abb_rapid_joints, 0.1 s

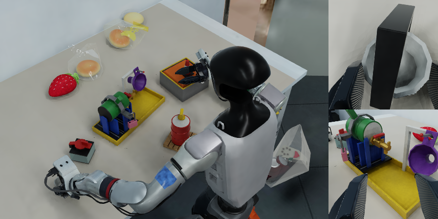R joints -28 -42 -1 6 37 15 61, 348 -116 139, 47 88 -7, 88 -48 -2, 43. L joints -13 70 -12 23 -61 28 -8, 320 405 15, 72 11 -69, 5 -99 -11, 50. Camera -424 649 1089, 52 -47 -72, -67 -74 0
T_ROB_R: MoveAbsJ [-27.8,-41.5,-0.8,6.1,36.5,15.2,61.1], vmax, fine, tool0;
T_ROB_R: g_MoveTo 43.4;
T_ROB_L: MoveAbsJ [-13.3,69.9,-11.6,23.1,-61.3,28.0,-8.0], vmax, fine, tool0;
T_ROB_L: g_MoveTo 49.7;

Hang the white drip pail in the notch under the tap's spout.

T_ROB_R: g_MoveTo 43.6;
T_ROB_L: g_MoveTo 35.4;
